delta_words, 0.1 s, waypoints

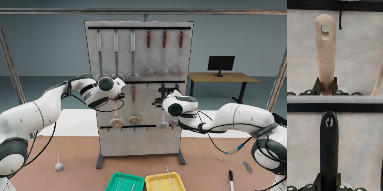R 141 454 1038, -5 24 97, 100 0 5, 24. L -189 437 996, -4 57 82, 100 -2 7, 20. Camera 1057, 0 38 92, 100 0 0

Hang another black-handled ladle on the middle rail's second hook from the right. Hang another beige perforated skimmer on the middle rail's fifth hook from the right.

R left 2 up 4 tipaway 0 close 24 L left 1 near 1 tipaway 0 close 20
